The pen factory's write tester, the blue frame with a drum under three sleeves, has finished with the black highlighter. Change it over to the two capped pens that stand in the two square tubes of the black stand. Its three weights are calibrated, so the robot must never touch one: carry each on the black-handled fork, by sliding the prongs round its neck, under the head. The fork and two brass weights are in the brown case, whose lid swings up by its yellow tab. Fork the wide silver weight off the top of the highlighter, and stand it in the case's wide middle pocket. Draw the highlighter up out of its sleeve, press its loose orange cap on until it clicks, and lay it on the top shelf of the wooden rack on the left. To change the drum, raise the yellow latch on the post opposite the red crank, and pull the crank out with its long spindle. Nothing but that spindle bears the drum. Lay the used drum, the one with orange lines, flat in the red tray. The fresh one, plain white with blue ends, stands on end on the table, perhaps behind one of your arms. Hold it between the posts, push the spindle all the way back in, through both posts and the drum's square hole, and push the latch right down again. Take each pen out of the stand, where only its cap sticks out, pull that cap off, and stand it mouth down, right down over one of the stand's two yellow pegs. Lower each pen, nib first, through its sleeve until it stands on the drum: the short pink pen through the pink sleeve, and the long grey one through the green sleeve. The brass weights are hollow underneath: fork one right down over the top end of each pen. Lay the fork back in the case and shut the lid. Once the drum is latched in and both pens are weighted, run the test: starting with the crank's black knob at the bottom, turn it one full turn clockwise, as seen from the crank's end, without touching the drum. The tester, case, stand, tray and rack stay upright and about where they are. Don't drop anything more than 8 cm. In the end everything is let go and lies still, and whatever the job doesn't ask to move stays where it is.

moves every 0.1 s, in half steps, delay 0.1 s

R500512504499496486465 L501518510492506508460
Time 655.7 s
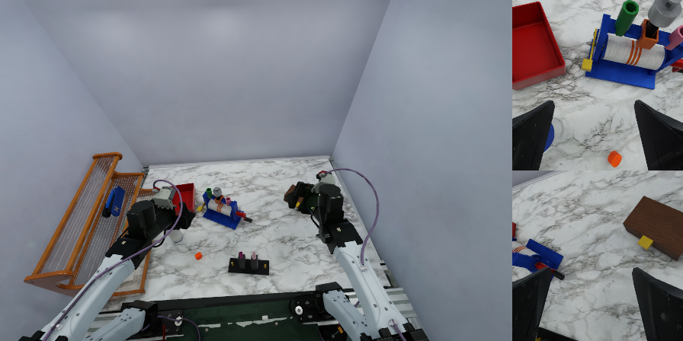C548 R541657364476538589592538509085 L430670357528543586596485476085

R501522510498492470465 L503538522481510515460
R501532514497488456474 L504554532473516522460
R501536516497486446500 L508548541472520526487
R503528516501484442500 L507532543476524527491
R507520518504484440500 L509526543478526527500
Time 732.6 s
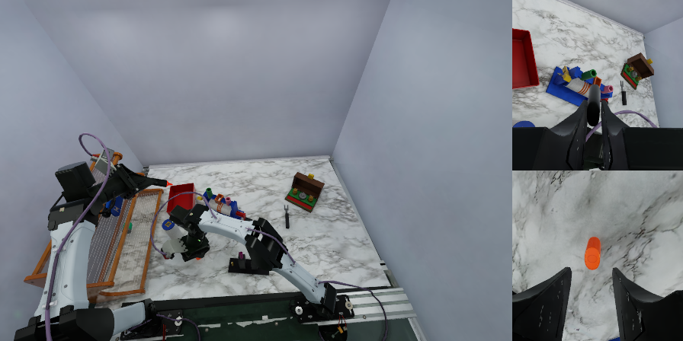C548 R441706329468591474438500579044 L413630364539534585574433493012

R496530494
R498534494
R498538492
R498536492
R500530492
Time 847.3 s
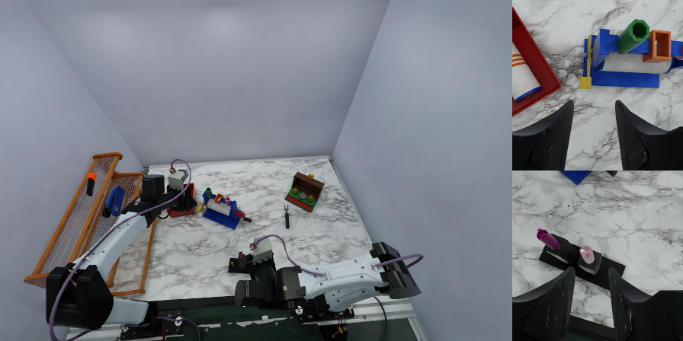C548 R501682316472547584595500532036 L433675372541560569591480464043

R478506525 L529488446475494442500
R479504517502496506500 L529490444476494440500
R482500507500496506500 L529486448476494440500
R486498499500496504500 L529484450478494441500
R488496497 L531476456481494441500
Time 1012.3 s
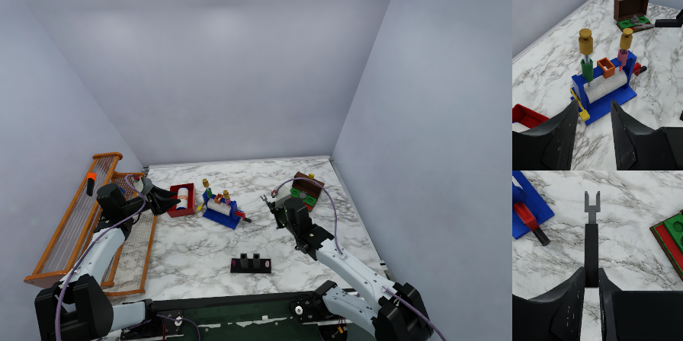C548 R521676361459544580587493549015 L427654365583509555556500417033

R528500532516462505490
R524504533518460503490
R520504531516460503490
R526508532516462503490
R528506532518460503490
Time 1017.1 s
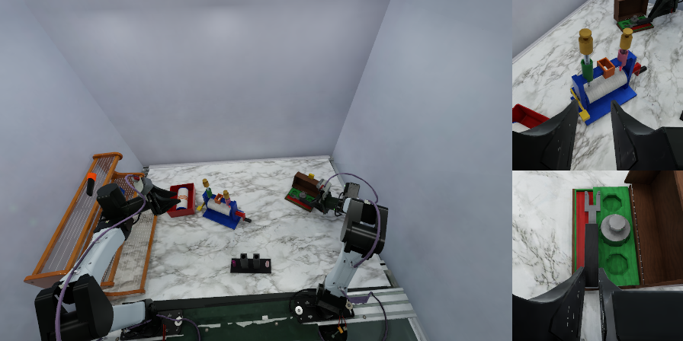C548 R566706388428541557560495580015 L427654365583509555556500417033

R490482501504494506490
R490484501504494506490
R490484501506494506490
R490484501506494506490
R490484501506494506490
R490484501506494506490
R490484501506494506490
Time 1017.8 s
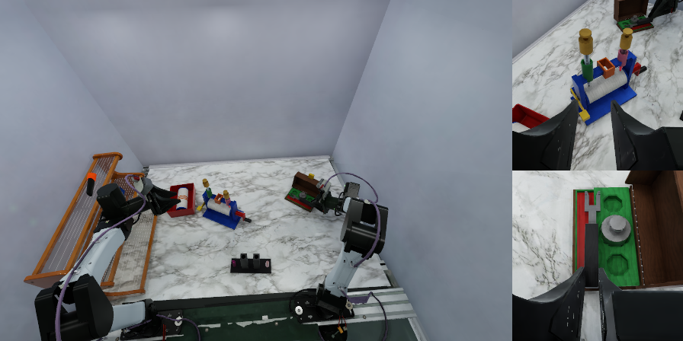C548 R566706388428541556560496580015 L427654365583509555556500417033

R490486501504494506490
R494488502504496504490
R496492502
hold
hold
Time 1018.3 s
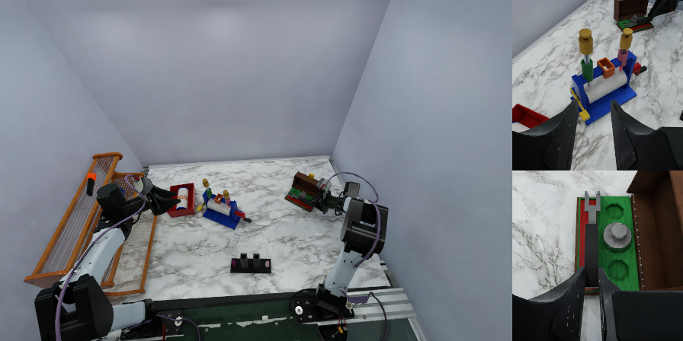C548 R565704389426538555558495581015 L427654365583509555556500417033

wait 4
R500506498498500502490
R500514498
R500514498496500502490
R498518498
R498518498494500502490
R500516498
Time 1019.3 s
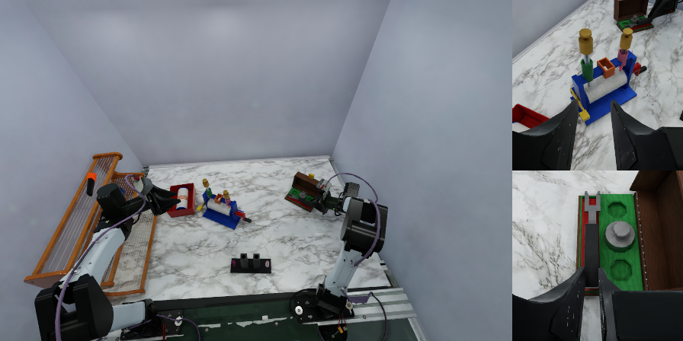C548 R564705388425537555558497581015 L427654365583509555556500417033

R500518496
R500520496494500502490
R500516498
R500514498
R500508498
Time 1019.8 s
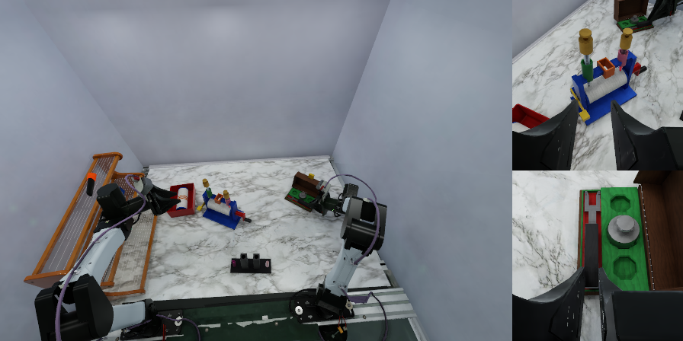C548 R564709388425538553558501582015 L427654365583509555556500417033

hold
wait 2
R500498500500500500514
R500494502502500500510
R500494500502500500509
R502496500
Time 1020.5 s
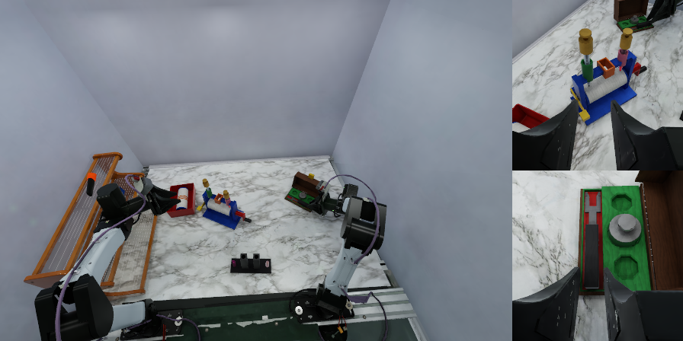C548 R564708388424538553558501582025 L427654365583509555556500417033

R504478504506502496500
R506460506510502493500
R504446504512500493500
R502432500515500491500
R510418499510502493500
R518410499504506494500
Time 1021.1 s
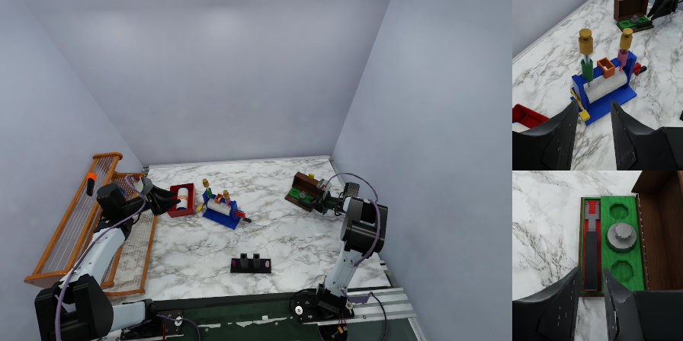C548 R564702388425536555557496582024 L427654365583509555556500417033

R528398530494514494500
R535394558486522493500
R532414576482528495500
R530444576478532495500
R522482571472532498500
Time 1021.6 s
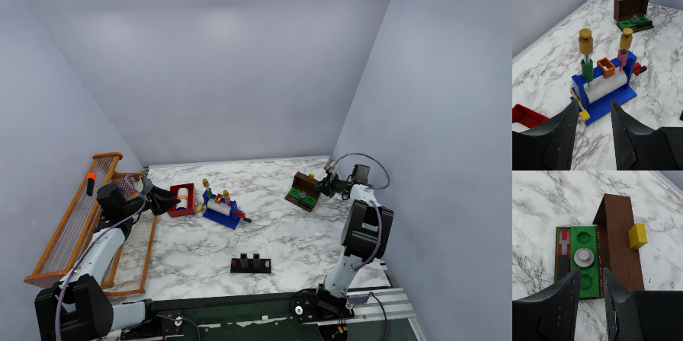C548 R571680400431536562563489577024 L427654365583509555556500417033

R519512551470528500500
R523514557474528498500
R524506564478528499500
R527494582482530497500
R520498565486524495500
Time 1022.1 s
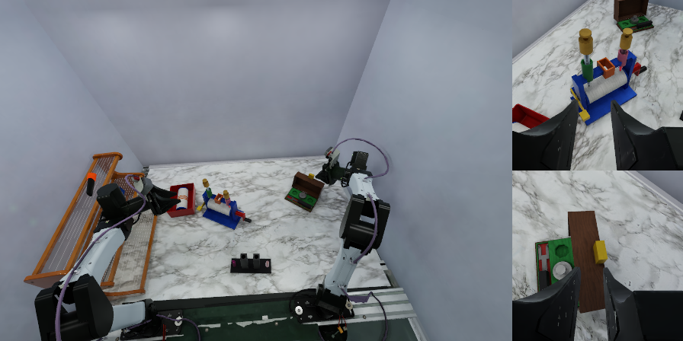C548 R573678411436541566571496571024 L427654365583509555556500417033

R522520561484528497500
R523540557482530499500
R524544560484530501500
R519552547488526499500
R514548533492522498500
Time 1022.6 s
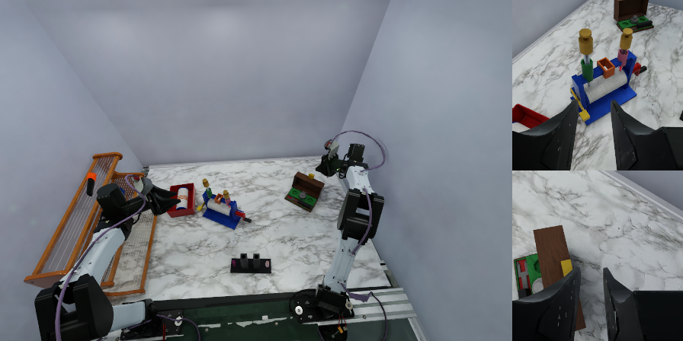C548 R576680422443545569577502563024 L427654365583509555556500417033

R513540525498518494500
R509534519500514494500
R505544512498512494500
R504548508496510496500
R504550506496510496500
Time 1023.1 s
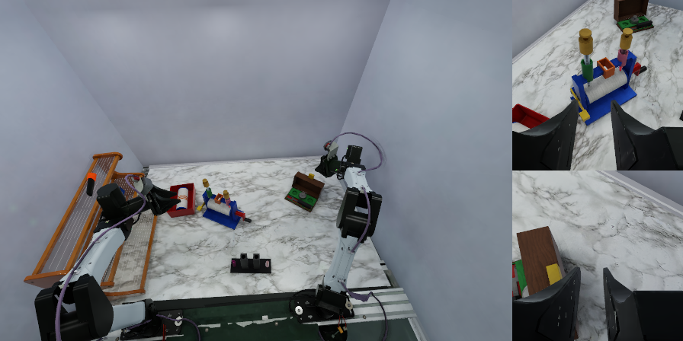C548 R577684424446545571580502560024 L427654365583509555556500417033

R502550506496510496500
R502550504496510496500
R502546504496510496500
R504542506496510496500
R504536506496510496500
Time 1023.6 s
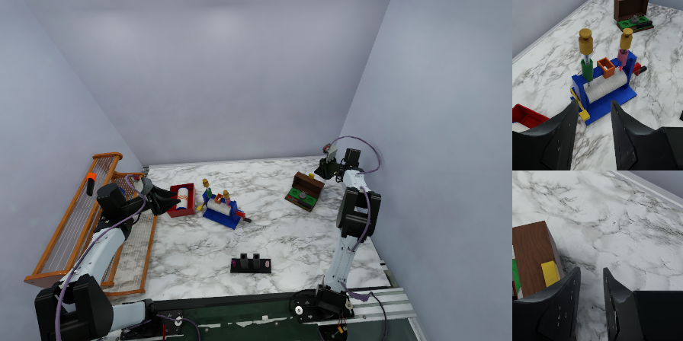C548 R577688424446545571580502560024 L427654365583509555556500417033

R504532506496510496500
R504530504494510496500
R504530504494510496500
R502530504494510496500
R502530504494510496500
R502530504494510496500
R504530504494510496500
R504530502494510496500
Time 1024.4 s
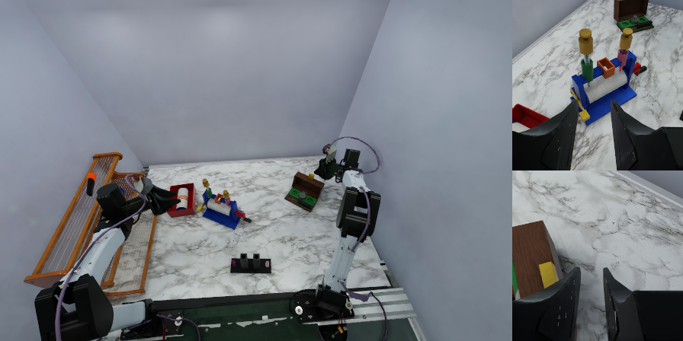C548 R577688424446545571580502560024 L427654365583509555556500417033

R504528502496508496500
R504522502496508496500
R504520502496508498500
R504518504496506498500
R504516502498506498500
